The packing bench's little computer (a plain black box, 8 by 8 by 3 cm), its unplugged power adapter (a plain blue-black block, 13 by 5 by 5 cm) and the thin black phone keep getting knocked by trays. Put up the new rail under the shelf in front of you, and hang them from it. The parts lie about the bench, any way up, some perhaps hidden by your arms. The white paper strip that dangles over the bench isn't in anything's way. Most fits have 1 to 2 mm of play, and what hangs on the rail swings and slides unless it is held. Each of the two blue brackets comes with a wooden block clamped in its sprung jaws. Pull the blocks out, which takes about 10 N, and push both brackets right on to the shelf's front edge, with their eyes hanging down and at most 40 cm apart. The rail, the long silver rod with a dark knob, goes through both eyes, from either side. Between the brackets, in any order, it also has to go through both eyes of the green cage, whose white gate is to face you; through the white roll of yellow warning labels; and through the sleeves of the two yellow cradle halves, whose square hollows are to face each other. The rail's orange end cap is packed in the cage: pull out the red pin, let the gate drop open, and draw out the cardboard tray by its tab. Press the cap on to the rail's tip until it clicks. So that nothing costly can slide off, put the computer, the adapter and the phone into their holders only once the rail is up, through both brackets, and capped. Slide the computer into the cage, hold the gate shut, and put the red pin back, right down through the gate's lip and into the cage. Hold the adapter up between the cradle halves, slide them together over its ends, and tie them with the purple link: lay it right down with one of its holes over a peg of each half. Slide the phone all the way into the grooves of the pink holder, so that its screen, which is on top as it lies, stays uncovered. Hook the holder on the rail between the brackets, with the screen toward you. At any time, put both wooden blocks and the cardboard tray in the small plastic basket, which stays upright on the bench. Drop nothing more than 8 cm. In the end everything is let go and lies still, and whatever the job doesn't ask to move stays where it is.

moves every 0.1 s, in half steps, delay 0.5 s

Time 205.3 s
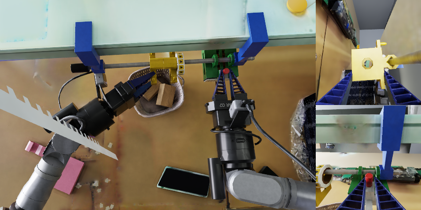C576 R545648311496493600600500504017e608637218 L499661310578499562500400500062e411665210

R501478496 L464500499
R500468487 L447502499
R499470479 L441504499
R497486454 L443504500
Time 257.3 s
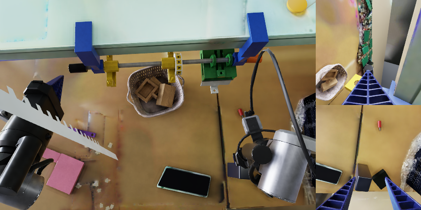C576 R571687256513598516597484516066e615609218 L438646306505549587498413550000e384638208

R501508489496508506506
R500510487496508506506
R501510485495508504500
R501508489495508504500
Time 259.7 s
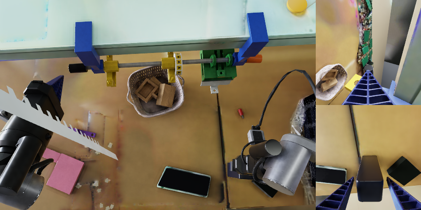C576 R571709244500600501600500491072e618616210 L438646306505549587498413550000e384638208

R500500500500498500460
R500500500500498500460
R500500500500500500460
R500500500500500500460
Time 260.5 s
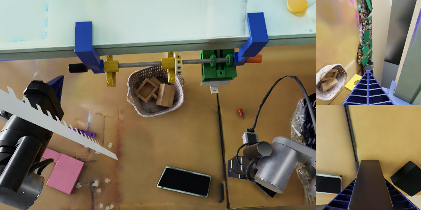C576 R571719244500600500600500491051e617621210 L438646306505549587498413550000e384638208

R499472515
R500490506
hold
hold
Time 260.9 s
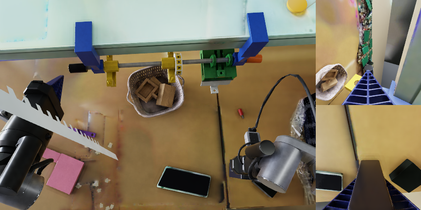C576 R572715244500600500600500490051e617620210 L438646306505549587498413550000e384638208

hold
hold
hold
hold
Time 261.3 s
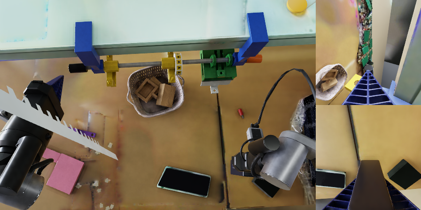C576 R571710246500600500600500491051e618618211 L438646306505549587498413550000e384638208

hold
R482494516504492507490 L525512485496508495540
R465486528511486513490 L548524473492516488540
R461484534513486515490 L555526469491520486540
R461484530511486513490 L552526468493518485540
R460486530511486515490 L554528467492516484531
R458484533514486516490 L558530466492518484516
R477490518507492508490 L535518480497512491500
R478490516507492508490 L535520478498508488500e512530479
R465486522511488513490 L551524468498512482500
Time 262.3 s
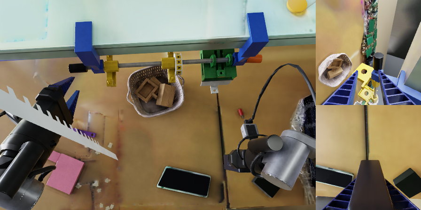C576 R565708251491599506600509501051e618618211 L447651301518553583497416554052e384640205

R462482525511486515490 L559530461496514480500
R474488517508490510490 L538520475496508489500
R477488518507492508490 L539520477498508488500
R467484521510488511490 L553522470500510481500
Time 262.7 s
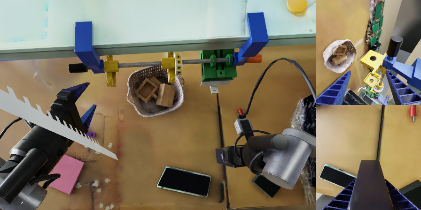C576 R558705256482598513598517510051e618618211 L456655295532553578494419558075e385644201

R460480526513486515490 L559530463497510478500
R473486515508492510490 L540520474497506486500
R475486513508492510490 L540516476500506487500
R465482520511488513490e499516496 L556514471501508483500
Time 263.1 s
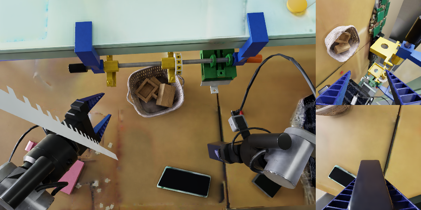C576 R552702260473595517595524520051e618618211 L466660289543550575490420560075e389650195

R461480521511488515490e497520499 L564522464497508480500e542540463
R475486515508492510490 L541514478500506487500e533528472
R475484515508492510490 L541514478500504487500
R464478518511488513490 L554512473501504483500
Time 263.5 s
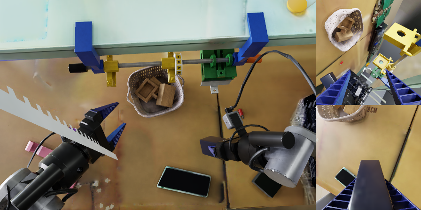C576 R546699264463591521591529531051e618618211 L476664284554545572484422561075e393656189

R459474522513488515490 L565516468498504482500
R473482515508494510490 L544512479498502488500
R473480513508492510490 L545510477500504487500
R463470516513488513490 L555510475501504485500
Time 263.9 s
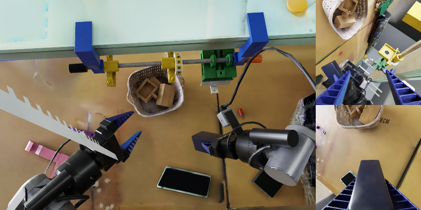C576 R539695267454586523585534541051e617621210 L486667278562537569478424561075e400662183

R458466518513488515490 L565514468498504482500
R473476513508492510490 L544510479500504487500
R467470515510490511490 L516508491
R457460516513488515490 L502506499e507502496
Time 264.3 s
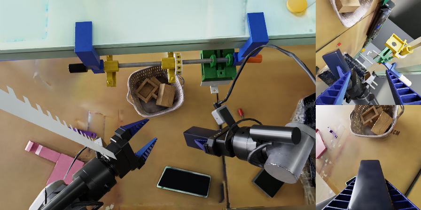C576 R533691270445580525578538550051e617622211 L497668273567530568471426561075e407667177

R457458516513488515490 Le509502495
R477476512507494508490
R480480511506496506490
R476478510507494508490
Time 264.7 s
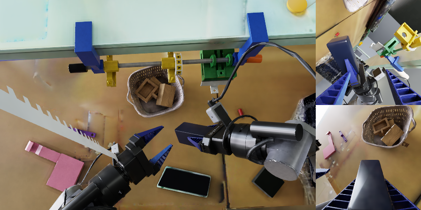C576 R526686272437573526570540559051e616624212 L507670268571523566466429561075e413670173

R476476510507494508490e490520508
R482482510504496507490
R485486507504496505490
R489490506
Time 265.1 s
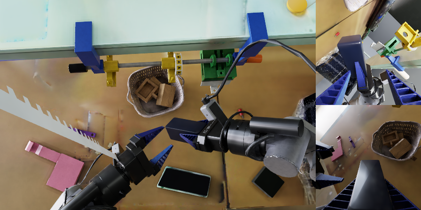C576 R519680274430566526563540567051e615626213 L507670268572522566466428561075e413670173

R491490505503498503490
R491490505
R491490505501498504490
R491490505503498503490
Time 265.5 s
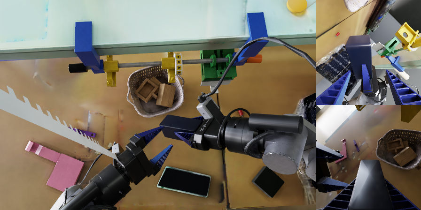C576 R515676276425561525557540572051e613629215 L507670268572523566466429561075e414670173

R492492507503498503490
R493494504
R497496505
R499498504
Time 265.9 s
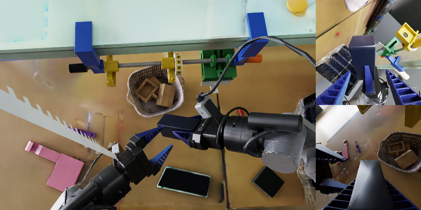C576 R513674276424560525555540573051e613629215 L507670268572523566466429561075e414670173

R499498503
R499496503
R499496503
hold
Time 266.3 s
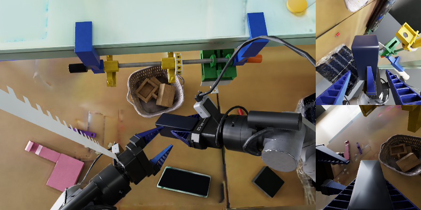C576 R512673277423559525554539575051e612630216 L507670268572523566466429561075e414670173

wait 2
L523508518
L544516536
L545512534
L534510527
L517504513500500500460
L505500503500500500460
L502500499500500500460
L502498499500500500460
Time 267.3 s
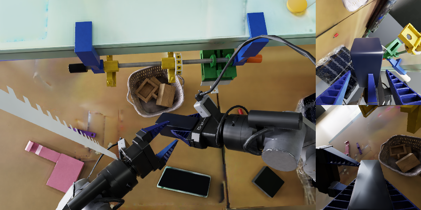C576 R512673277423558525554539575051e612630216 L512672273571523566466429561075e419673176

L502498499500500500460
L502498499500500500460
R499500498500500500518
R499500498500500500518
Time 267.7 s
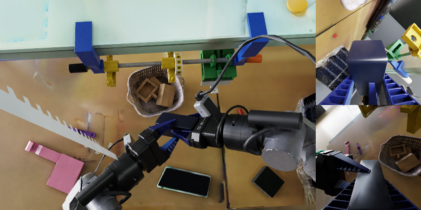C576 R512673277423558525554539575051e612630216 L515673276571523566466429561053e423675180

R499500498500500500515
L502496499
L502496499
L502496499
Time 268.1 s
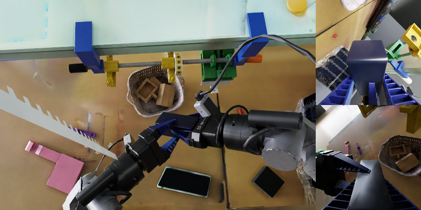C576 R512673277423558525554539575051e612630216 L515673276571523566466429561053e423675180

hold
R525486492
R547468484
R552464487
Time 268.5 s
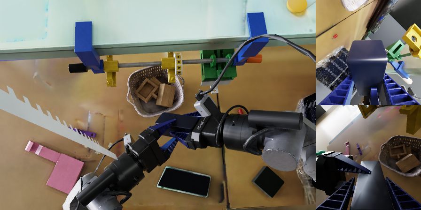C576 R512672277422558525554540574068e613629215 L515673276571523566466429562053e423675180

R532480489
R527484491
R528482489 Le489496506
R527482493 Le487496506
R523486492
R517490494
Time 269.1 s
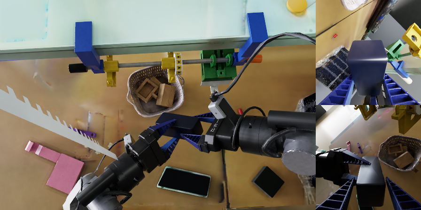C576 R519666275422558525554540574068e617624210 L515673276571523566466429561053e423675180

R513494494
R511494494
R511494494
R509496497
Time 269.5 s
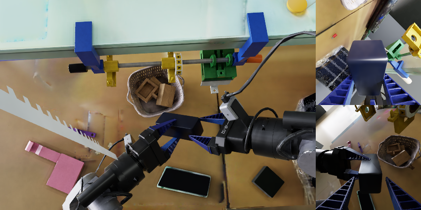C576 R525662273422558525554540574068e619620206 L515673276571523566466429561053e422675180

R509496497e500506494
R509496497
R508496497
R504500499
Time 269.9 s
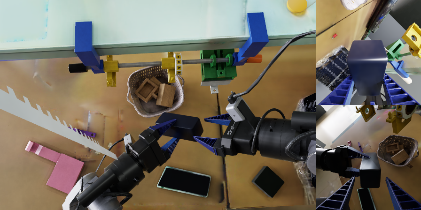C576 R527661272422558525554540574068e620618204 L515673276571523566466429561053e422675181

hold
hold
hold
Le474492517
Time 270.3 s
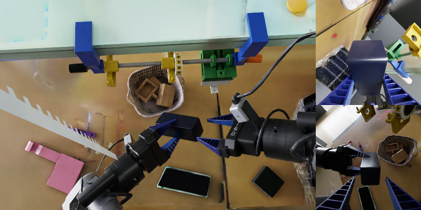C576 R529659272422558525554539575068e620618203 L515673276571523566466429561053e422675181

Le451484537
Le448478545
L503500497e452476546
L503500497e456474546
L503500497e460472549
L503500497e462470551
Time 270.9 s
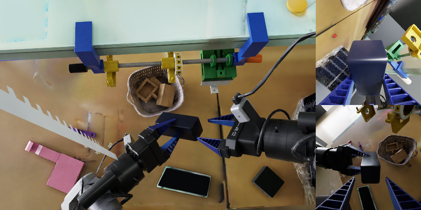C576 R529659272423558525554540574068e620618203 L515673276571523567465429562053e418673183

Le467466553
Le470464554
Le474462555
Le478462554
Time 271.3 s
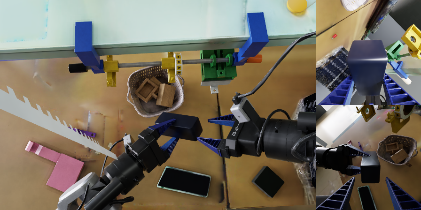C576 R529659272423558525554540574068e620618203 L515673276571523567465429562053e409669192

Le482460554
Le487458555
Le491456556
Le496470537
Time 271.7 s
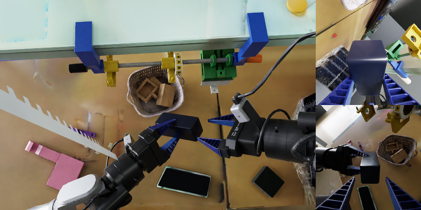C576 R529659272423558525554540574068e620618203 L515673276571523567465429562053e402661204

hold
hold
hold
hold
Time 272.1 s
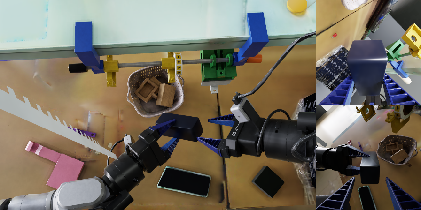C576 R529659272423558525554540574068e620618203 L515673276571523566465430562053e398654215

hold
hold
R494504508492514503479 L485494511509492508490
R487508519484528503479 L470486523518484517490
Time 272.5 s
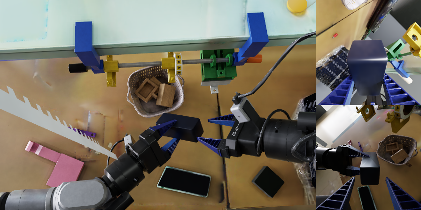C576 R529659272423558525554540574068e620618203 L515673275571523566466429562053e398650219

R483508518484530503468 L466484524522482520490
R480506517485530505478 L467484521522482520490
R480506517485530505484 L469484521521482518490
R483506518485530505493 L471482520521482518490
R484504520487530506500 L469486521522482520490
R484502520488530508500 L469486521522482520490
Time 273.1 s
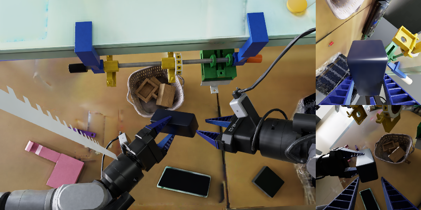C576 R528661275426559532563546563043e620617204 L511672279564522574468421552053e398650220

R484496522489530512500 L466488524520480521490
R487492525492530513500 L466490524519480519490
R490490527494530515500 L466488524520482521490
R492488528497528516500e491540503 L466490524520482521490
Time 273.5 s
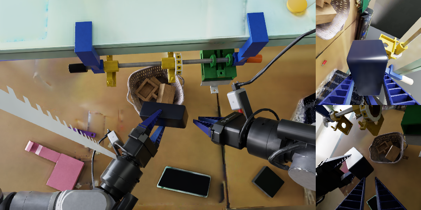C576 R525662280433561542574555539022e619615207 L503668284549518585475409533053e400652220

R496486527498528520500e491546497 L466488524522480520490
R498484526499530522500 L466490524522480520490
R496484520501528521500 L480496515511488513490
R496482518503526522500 L495502504
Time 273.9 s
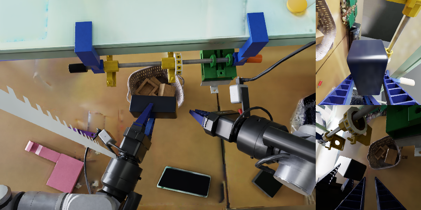C576 R523662286439559554576563516021e618618210 L496664289534510593485402515053e403655220

R497484516502526525500 L500502500
R498484513502526525500
R497482511504526524500
R497482511504526526500
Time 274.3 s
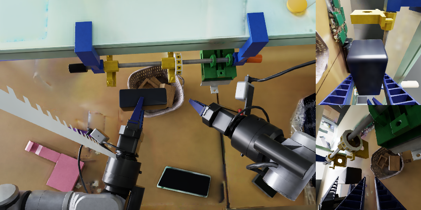C576 R523659293445551566568574499021e616627209 L489661294521499598498400500053e406657220

R499484509503526527500
R499484509503526527500
R499482509504524526500
R497486509504524526500
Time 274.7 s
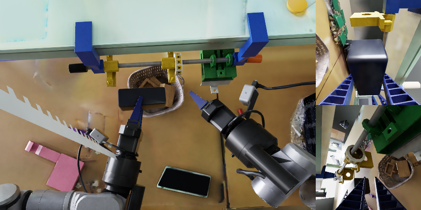C576 R523655297452541578553584488021e611641206 L489661294520499598500400499053e406657221

R497494503501514516500e453544484
R496494499501510515500e455536485
R502488506503516516500
R500490506501516516500
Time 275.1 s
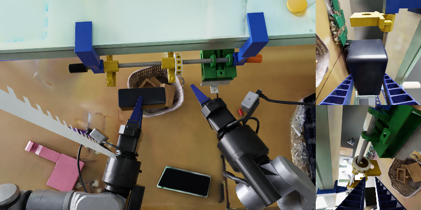C576 R523652300462530588533593483021e601655203 L489661294520499598500400499053e406657221

R496496501499508511500
R498496501501508508500
R501494504501512510500
R497494505503512514500
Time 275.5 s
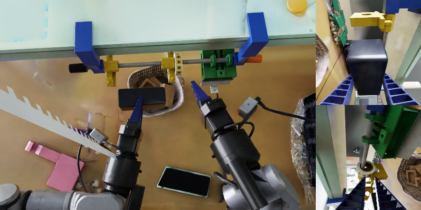C576 R523650302470523593518597482021e591665199 L489661294520499598500400499053e406657221

R499494504503512514500
R498500501501506508500
hold
hold
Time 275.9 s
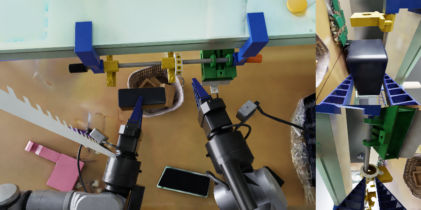C576 R523648303477520595509598482021e582670198 L489661294520499598500400499053e406657221

hold
hold
R496504520 L501500515
R494508540 L499500528
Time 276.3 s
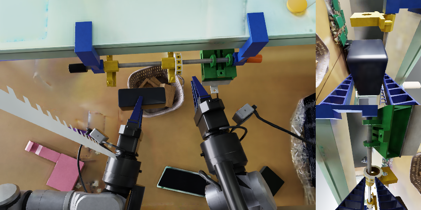C576 R523647304482517597501599483021e576673196 L489661294520499598500400499053e406657221

R492506547 L496496539
R492506547 L496496544
R492506547 L494496544
R495508548 L494496544
R497504528 L494496544
R501500508 L494494546
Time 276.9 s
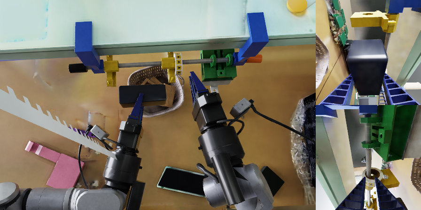C576 R522648307481517597500598483021e575673198 L489662296520500598500400500053e407656222

Re512492511 L494496544
Re515492512 L494496540
L497496528
L498494513
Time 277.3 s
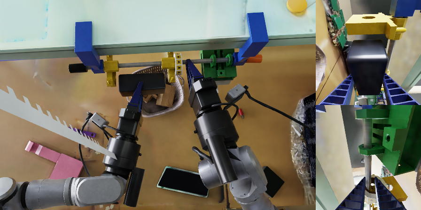C576 R520650317482517597501598483021e573672205 L489662306521500598500400500053e407654225

L499496504
L492498503
L487496500
L481496500
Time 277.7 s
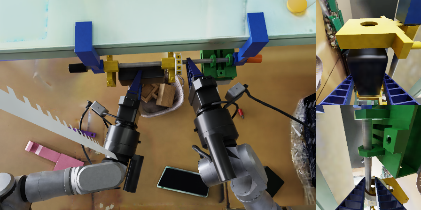C576 R520650318482517597500598483021e575671207 L488662313520500598500400500053e408652228

L485496499
L490496501
L492494501
L490494501
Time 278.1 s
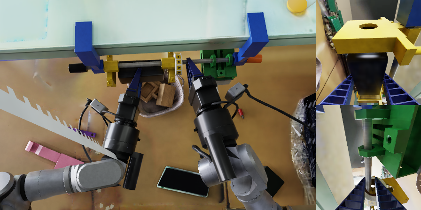C576 R520650318482517597500598483021e575671207 L487662315520500598500400500053e407651228

Re507494508 L489496499
Re507494508 L491496499
L489498499
L489498499
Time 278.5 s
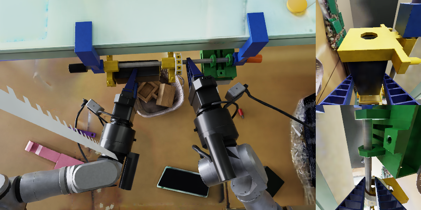C576 R520650318482517597500598483021e575670207 L485662315520500598500400500053e405650227

L492498501
L494498502
L494498502
L496498501
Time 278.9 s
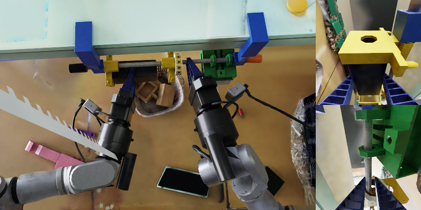C576 R520650318482517597500598483021e576670207 L483662314520499598500400499053e404650227

L496498501
L496498501
L496498501
L496498501
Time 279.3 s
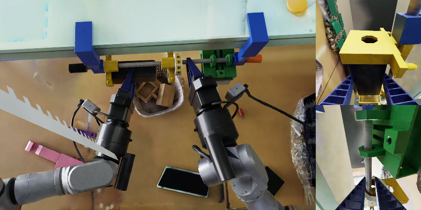C576 R520650318482517597500598483021e576670207 L482662314521499598500400499053e403649226

L496498501
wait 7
R492500501
R483500499
R478502499
R481504500
R481504500
R479504501
R479502501e495496516
